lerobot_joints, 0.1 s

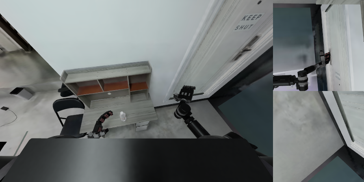R joints 121 -78 -126 -70 -63 61 66, 620 -487 697, 76 16 -63, 17 -98 -5, 117, tips -37 85 167, 69 211 227, 66 239 202, 64 257 170. L joints 83 82 155 38 115 -70 -64, 331 254 671, 39 -44 81, -73 38 57, 122, tips -35 -91 164, 69 -223 214, 65 -250 189, 61 -267 155. Torso joints 241. Base. Camera 113 0 1484, 61 1 -79, 0 -100 -1
{"right_j1.pos": 120.9, "right_j2.pos": -78.3, "right_j3.pos": -125.5, "right_j4.pos": -70.3, "right_j5.pos": -62.6, "right_j6.pos": 61.1, "right_j7.pos": 65.5, "right_grip.pos": 100, "right_thumb_x.pos": -37.2, "right_thumb_y.pos": 84.5, "right_thumb_z.pos": 166.8, "right_index_x.pos": 69.2, "right_index_y.pos": 210.5, "right_index_z.pos": 227.0, "right_middle_x.pos": 65.8, "right_middle_y.pos": 238.6, "right_middle_z.pos": 202.5, "right_ring_x.pos": 63.7, "right_ring_y.pos": 257.1, "right_ring_z.pos": 169.7, "left_j1.pos": 82.9, "left_j2.pos": 81.6, "left_j3.pos": 154.9, "left_j4.pos": 37.6, "left_j5.pos": 115.3, "left_j6.pos": -70.0, "left_j7.pos": -64.0, "left_grip.pos": 100, "left_thumb_x.pos": -34.5, "left_thumb_y.pos": -90.9, "left_thumb_z.pos": 163.9, "left_index_x.pos": 69.0, "left_index_y.pos": -223.2, "left_index_z.pos": 214.2, "left_middle_x.pos": 65.5, "left_middle_y.pos": -250.2, "left_middle_z.pos": 188.7, "left_ring_x.pos": 60.9, "left_ring_y.pos": -266.9, "left_ring_z.pos": 155.2, "t1.pos": 241.0, "forward.pos": 0.0, "left.pos": 0.0, "turn_left.pos": 0.0}

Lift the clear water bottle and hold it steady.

{"right_j1.pos": 120.9, "right_j2.pos": -78.3, "right_j3.pos": -125.5, "right_j4.pos": -70.3, "right_j5.pos": -62.6, "right_j6.pos": 61.1, "right_j7.pos": 65.5, "right_grip.pos": 100, "right_thumb_x.pos": -37.2, "right_thumb_y.pos": 84.5, "right_thumb_z.pos": 166.8, "right_index_x.pos": 69.3, "right_index_y.pos": 210.6, "right_index_z.pos": 227.0, "right_middle_x.pos": 65.0, "right_middle_y.pos": 238.4, "right_middle_z.pos": 202.4, "right_ring_x.pos": 63.5, "right_ring_y.pos": 257.1, "right_ring_z.pos": 169.7, "left_j1.pos": 82.9, "left_j2.pos": 81.6, "left_j3.pos": 154.9, "left_j4.pos": 37.6, "left_j5.pos": 115.3, "left_j6.pos": -70.0, "left_j7.pos": -64.0, "left_grip.pos": 100, "left_thumb_x.pos": -34.3, "left_thumb_y.pos": -91.0, "left_thumb_z.pos": 164.0, "left_index_x.pos": 68.8, "left_index_y.pos": -223.2, "left_index_z.pos": 214.2, "left_middle_x.pos": 66.1, "left_middle_y.pos": -250.4, "left_middle_z.pos": 188.7, "left_ring_x.pos": 61.7, "left_ring_y.pos": -267.1, "left_ring_z.pos": 155.2, "t1.pos": 241.0, "forward.pos": 8.1, "left.pos": 5.9, "turn_left.pos": -0.5}
